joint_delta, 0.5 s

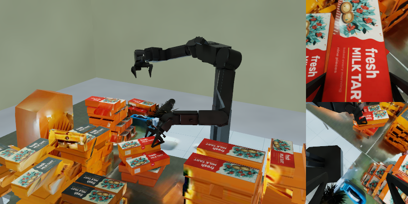R joints -62 53 57 -93 -86 51 64, 420 -189 460, 8 66 -75, 99 -10 2, 100. L joints 19 -20 -31 81 28 31 -43, 525 223 169, 70 6 -71, 9 -100 0, 97. Camera 1048 1675 984, -33 -88 -34, -94 35 0

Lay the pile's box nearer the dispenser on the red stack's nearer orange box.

R500500500500500500500499 L484488497560483525463503
